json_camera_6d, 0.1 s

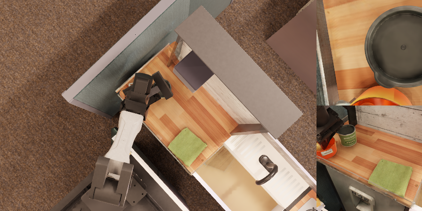R -86 -35 1418, 9 -30 95, 53 82 21, 39. Camera 1449, 0 -5 -100
{"arm": {"position": [-0.086, -0.035, 1.418], "rotation": [0.846, -0.480, -0.232, 0.525, 0.823, 0.215], "gripper": 0.039}}

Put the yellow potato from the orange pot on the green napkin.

{"arm": {"position": [-0.085, -0.033, 1.426], "rotation": [0.844, -0.483, -0.232, 0.527, 0.826, 0.199], "gripper": 0.040}}
